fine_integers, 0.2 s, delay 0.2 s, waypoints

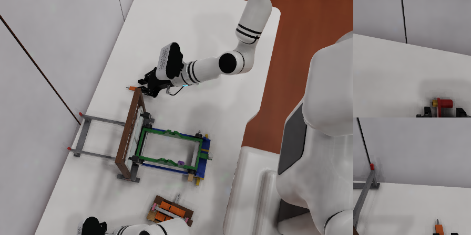R 463 -161 29, 76 8 -64, 12 -99 1, 18. L 446 295 36, 58 16 -80, 24 -97 -2, 41. Camera 227 260 949, 11 -36 -93, -96 -29 0
46309,-16078,2927,-28077,-1735,-13073,1848,44611,29523,3553,-28772,-3477,-9495,4136

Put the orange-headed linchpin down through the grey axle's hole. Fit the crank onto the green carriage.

48282,-15692,2127,-28067,-1630,-13058,1792,46450,29660,2353,-28849,-3471,-9582,4214
